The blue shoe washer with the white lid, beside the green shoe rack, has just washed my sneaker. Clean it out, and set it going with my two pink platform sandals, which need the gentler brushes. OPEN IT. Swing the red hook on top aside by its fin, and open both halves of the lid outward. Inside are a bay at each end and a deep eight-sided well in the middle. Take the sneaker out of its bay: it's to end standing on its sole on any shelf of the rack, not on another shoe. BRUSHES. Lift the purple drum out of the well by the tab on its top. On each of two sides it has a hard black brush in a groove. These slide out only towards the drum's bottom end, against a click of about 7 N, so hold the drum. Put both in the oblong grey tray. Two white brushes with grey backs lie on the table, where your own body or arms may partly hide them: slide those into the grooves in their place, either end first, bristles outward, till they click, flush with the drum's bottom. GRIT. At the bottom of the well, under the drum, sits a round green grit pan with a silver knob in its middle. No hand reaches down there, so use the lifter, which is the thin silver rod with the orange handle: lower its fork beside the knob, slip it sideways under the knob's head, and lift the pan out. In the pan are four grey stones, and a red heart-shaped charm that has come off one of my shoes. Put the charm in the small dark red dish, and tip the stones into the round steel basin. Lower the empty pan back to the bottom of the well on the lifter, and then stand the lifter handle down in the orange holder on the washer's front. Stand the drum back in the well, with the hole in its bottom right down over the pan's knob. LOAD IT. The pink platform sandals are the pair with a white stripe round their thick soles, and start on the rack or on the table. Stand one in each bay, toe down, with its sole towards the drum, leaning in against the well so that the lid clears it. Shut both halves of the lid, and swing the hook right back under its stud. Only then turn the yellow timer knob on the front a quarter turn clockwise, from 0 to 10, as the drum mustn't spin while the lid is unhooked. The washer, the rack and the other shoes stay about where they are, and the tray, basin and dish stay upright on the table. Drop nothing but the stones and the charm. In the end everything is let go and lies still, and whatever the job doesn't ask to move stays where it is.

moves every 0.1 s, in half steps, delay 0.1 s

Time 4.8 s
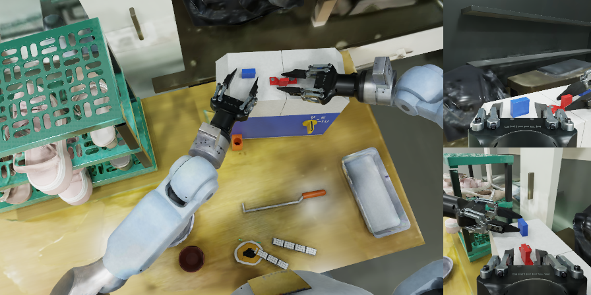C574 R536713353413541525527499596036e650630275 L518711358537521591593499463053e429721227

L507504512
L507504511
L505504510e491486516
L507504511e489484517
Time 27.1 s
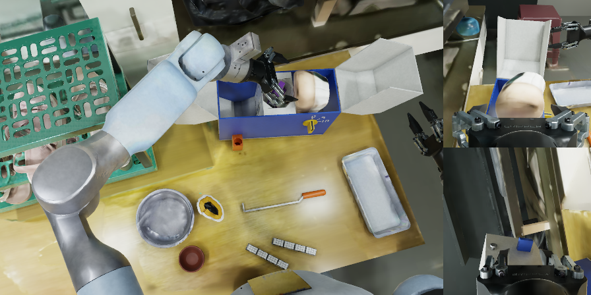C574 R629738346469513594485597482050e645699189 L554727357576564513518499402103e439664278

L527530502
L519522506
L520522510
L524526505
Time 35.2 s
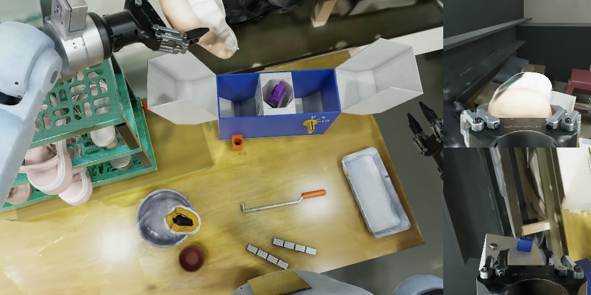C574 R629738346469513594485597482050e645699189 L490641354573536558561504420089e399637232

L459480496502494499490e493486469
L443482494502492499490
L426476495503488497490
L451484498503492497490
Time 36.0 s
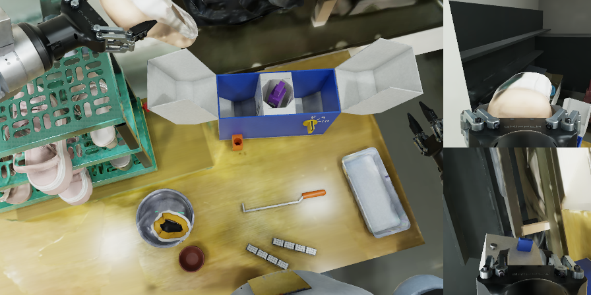C574 R629738346469513594485597482050e645699189 L469633352567529568570505429089e395638218

L453484497503492497490
L439482494505490497490
L425478494505486497490e495502461
L451482498503492497490
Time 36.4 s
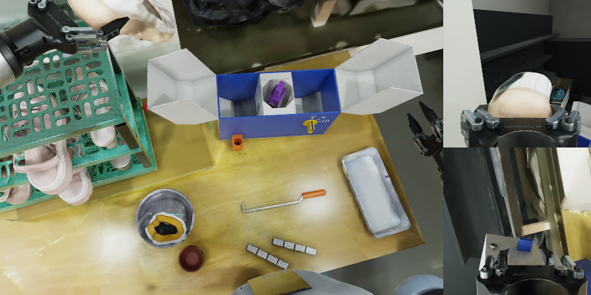C574 R629738346469513594485597482050e645699189 L458629351563526573575505434089e394640213

L451488496503492497490
L437490494504488495490
L423486494506484495490
L451490498505490497490
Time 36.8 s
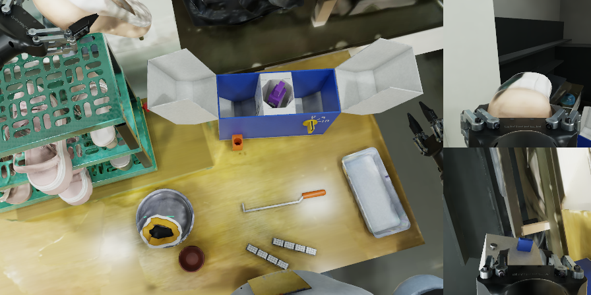C574 R629738346469513594485597482050e645699189 L446626349558522578580505440089e393641207

L451492496506490495490
L437496494506486495490
L421498493506482493490
L453500497504490495490
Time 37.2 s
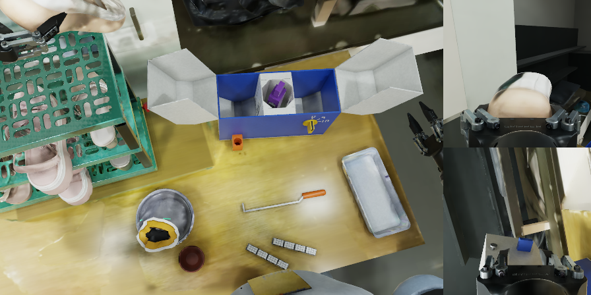C574 R629738346469513594485597482050e645699189 L433625348551517584585504448089e393644201

L456504495504490495490
L440504493506484493490
L421508491505480491490
L454508495504488493490
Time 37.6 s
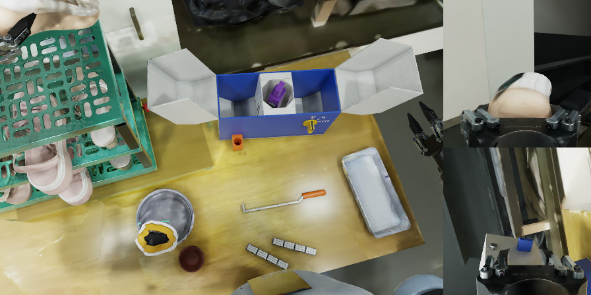C574 R629738346469513594485597482050e645699189 L421625346543511590590502457089e392647195

L458518494504490495490
L447530489504488493490
L433536486505484491490
L458552479499490496490
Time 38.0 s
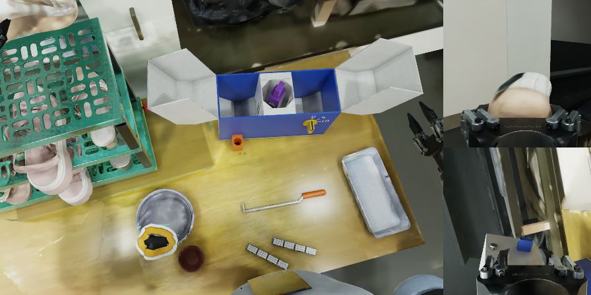C574 R629738346469513594485597482050e645699189 L410628344535505594594499466089e393651188

L483566472
L490570470495502503490
L487568465491502503490
L485560458491500503490
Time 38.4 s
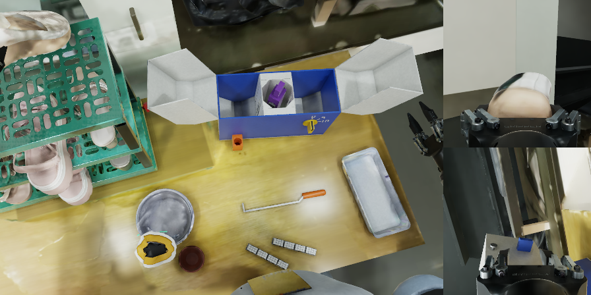C574 R629738346469513594485597482050e645699189 L407640338534508594594499466089e394654180

L486554463491498502490
L484560464489498503490
L484568462488500505490
L483564466489500503490
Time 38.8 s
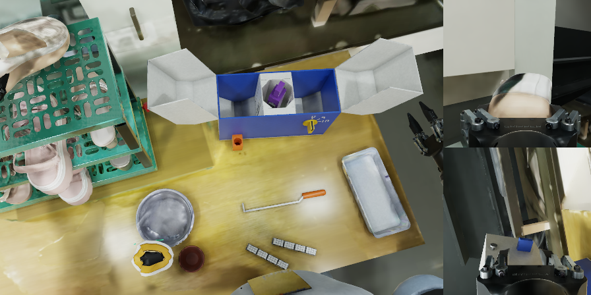C574 R629738346469513594485597482050e645699189 L404649330534513593594500466089e396656173

L484568470487500502490
L486570471489500503490e510492474
L487568473489498503490e509488476
L494550484491498502490
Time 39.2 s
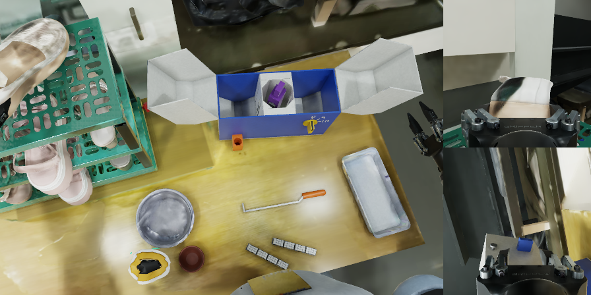C574 R629738346469513594485597482050e645699189 L401659324533519592594499467088e398657168

L497540489493500502490
L497540489493500502490
L496542486492500500490
L497538489494500500490
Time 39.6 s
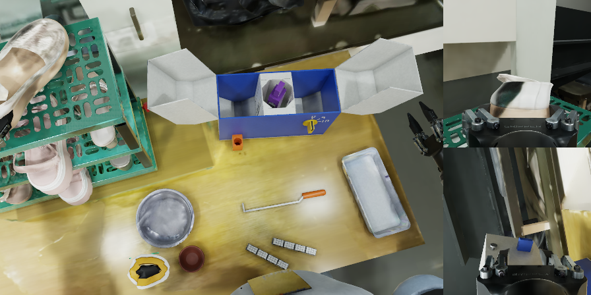C574 R629738346469513594485597482050e645699189 L400664321532522592594499467086e399656166

L498530491494502500490
L498528491494502500490
L500526494
L500526494
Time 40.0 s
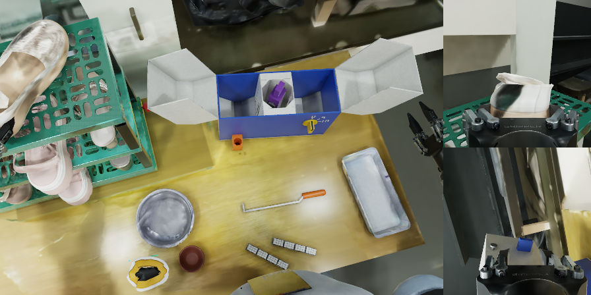C574 R629738346469513594485597482050e645699189 L400667320533523592594499467086e400656165

L500526492496500501490
L500526492
L500520494
L501516496
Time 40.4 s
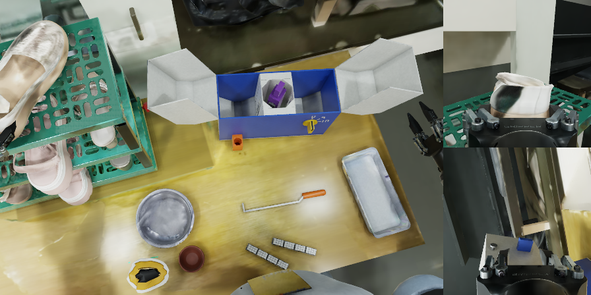C574 R629738346469513594485597482050e645699189 L399669319532524591594499467085e400656164

L501514498
L501514498
L501514498
L501512498
L501512498
L501510498
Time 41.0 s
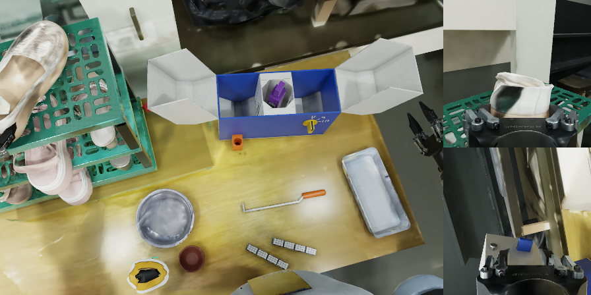C574 R629738346469513594485597482050e645699189 L399670319532524591594499467085e400656164

L501510498
L502510499
L502508501
L502504501
hold
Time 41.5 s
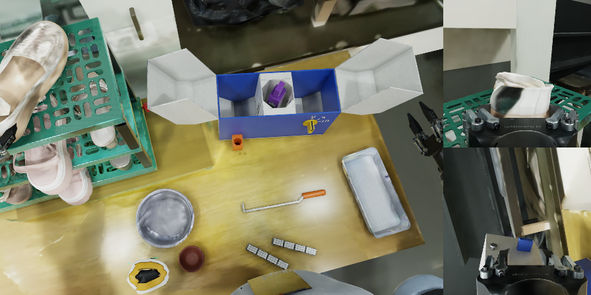C574 R629738346469513594485597482050e645699189 L399671319532525591594499467085e400656164

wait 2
L502502501498500501519
L502502501498500501519
L502498501500500500516
L501496502502500501506
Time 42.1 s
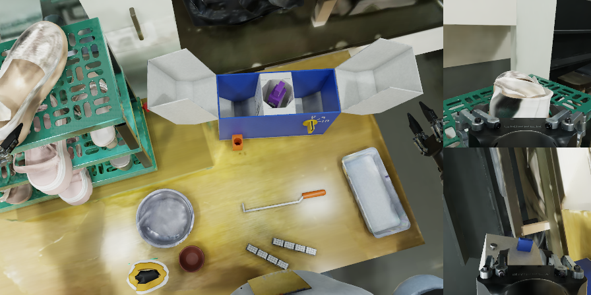C574 R629738346469513594485597482050e645699189 L399672319532527591594499467103e400656164

L501496502
hold
hold
L488486476
L479472450
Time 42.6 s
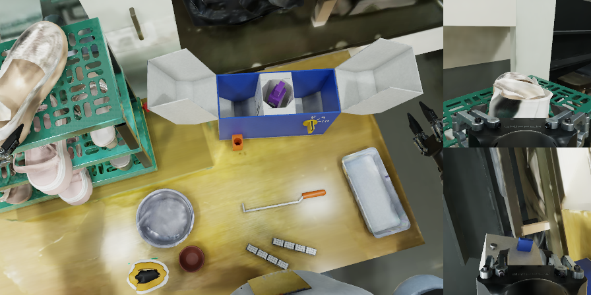C574 R629738346469513594485597482050e645699189 L400671317533526591594499466103e401656163

L471462437
L479472458
L493482454498502499500
L504488438494504500500
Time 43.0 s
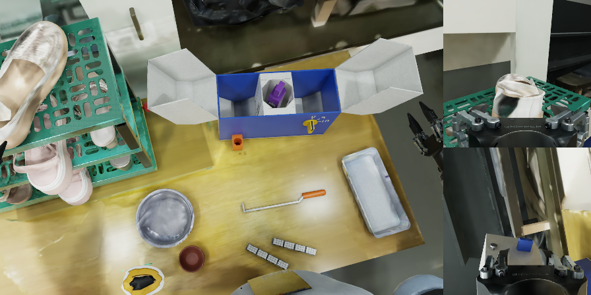C574 R629738346469513594485597482050e645699189 L397666307534527590594498465103e405657156

L501482434496502501500
L523496442493506502500e525486464
L543512448489508501500e522480467
L552522451485510502500
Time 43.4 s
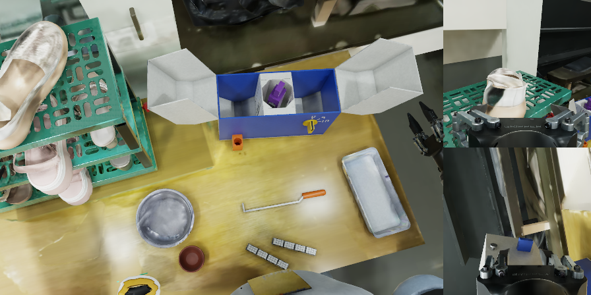C574 R629738346469513594485597482050e645699189 L400666294537532587592497462103e409656149

L535514467489508501500
L539512474492506500500
L553522470489508501500
L565524465489510501500e522472475
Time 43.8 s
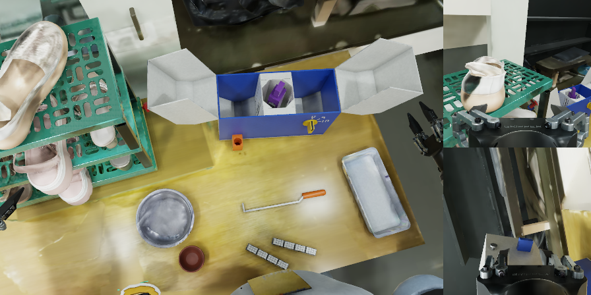C574 R629738346469513594485597482050e645699189 L410670287542540582590494457103e413654145

L542514477494508500500e515470484
L545518490494506500500
L559522497494506500500
L572526496494508500500
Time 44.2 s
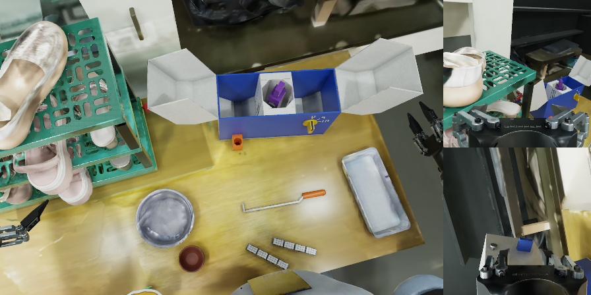C574 R629738346469513594485597482050e645699189 L420673285545543578588492453103e415650142

L549518498494506500500e505476497
L548518506496504499500e499472502
L557524513498504501500
L571528513496506501500
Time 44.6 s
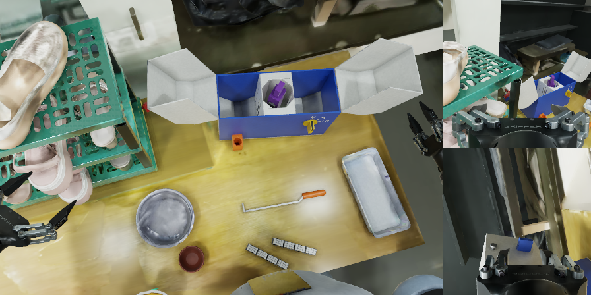C574 R629738346469513594485597482050e645699189 L431678286548546575586491451103e415648142

L552518509
L551518511498506499500e492484512
L557522519e486480519
L569528520496506499500
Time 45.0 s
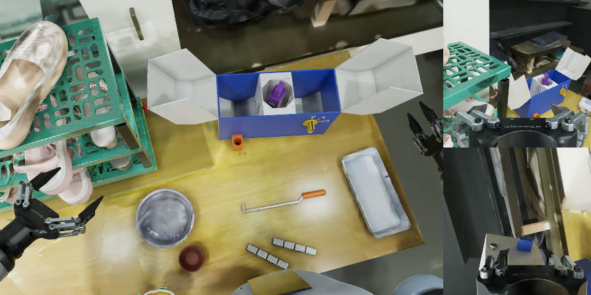C574 R629738346469513594485597482050e645699189 L442682289550547573585490449103e413646145

L550518513498506499500
L547516516498504499500
L554522522498504501500
L570528523498506499500e471494541
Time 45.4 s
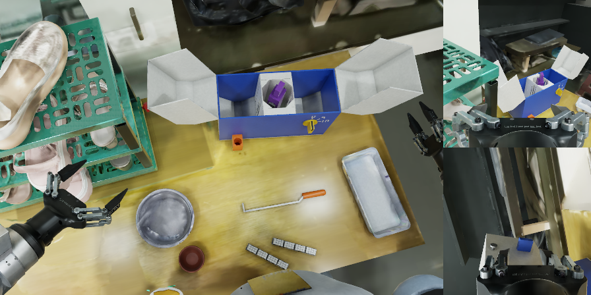C574 R629738346469513594485597482050e645699189 L453686293552548571584490446103e409646150

L547518516e481490530
L547520516498504501500
L552522528
L569524529498504501500
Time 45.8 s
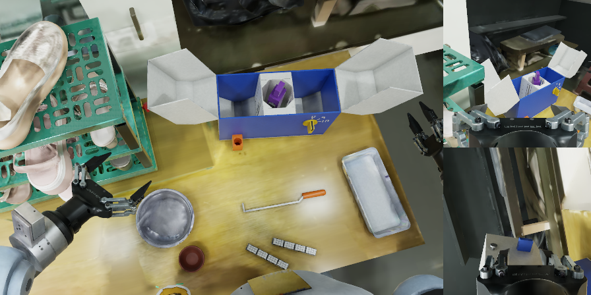C574 R629738346469513594485597482050e645699189 L463690299552549570583490445103e404646158

L547518516
L547516518
L550522529498502501500
L564528531
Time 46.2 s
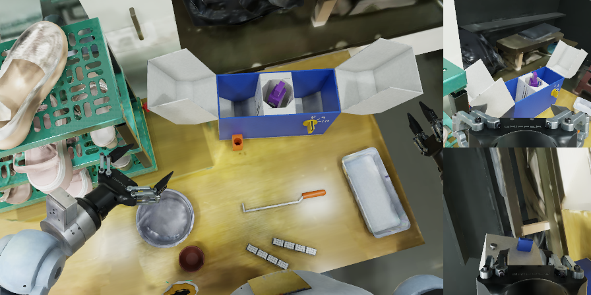C574 R629738346469513594485597482050e645699189 L473694304552550569582490444103e399650168

L542518521
L542520519498502501500
L549524531
L565526534498504501500
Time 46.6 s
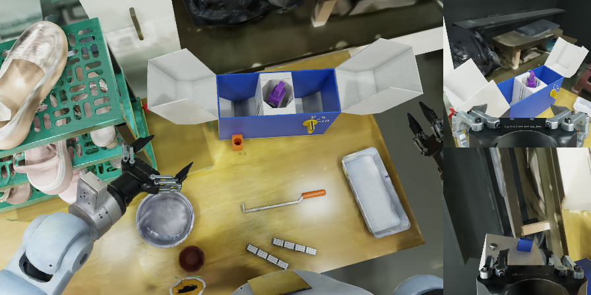C574 R629738346469513594485597482050e645699189 L483699310552551568582491444103e394655181

L544520521
L539518524
L542526533497498503500
L556530535494500505500e502554592
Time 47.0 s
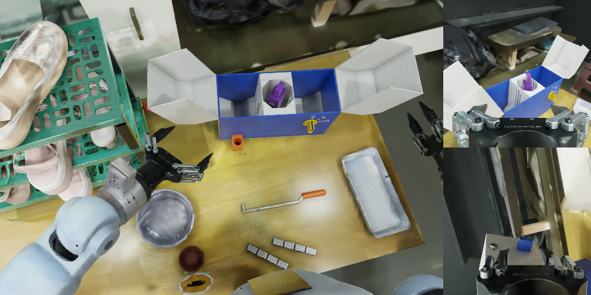C574 R629738346469513594485597482050e645699189 L493703316552553567582492443103e393661196

L538518526e504540564
L537516530
L541526539499498504500
L553532539496500505500
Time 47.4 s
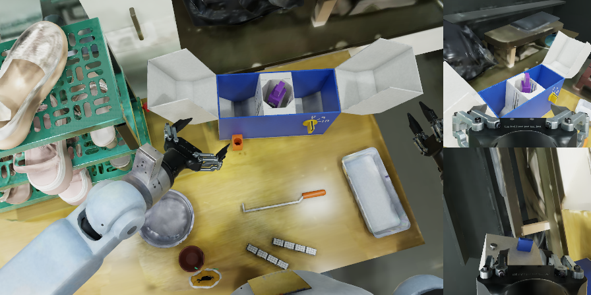C574 R629738346469513594485597482050e645699189 L502708323550555566582493443103e394669212

L536522525
L533520531497498503500e516496565
L540528541494498505500e523494584
L552530543496500507500
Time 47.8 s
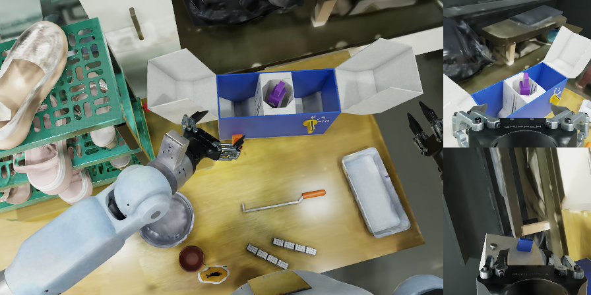C574 R629738346469513594485597482050e645699189 L511713329549558565582493444103e398672227

L528522531496498505500
L531524530494498505500
L536530542493494508500e537480580
L550534544493496508500e546472593
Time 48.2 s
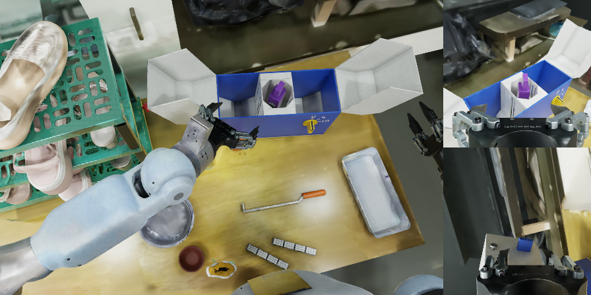C574 R629738346469513594485597482050e645699189 L519718336545563563584494446103e404673242

L527524535498498508500
L525526535496496507500
L534532541493496508500e549478569
L547534545491498508500e560468578
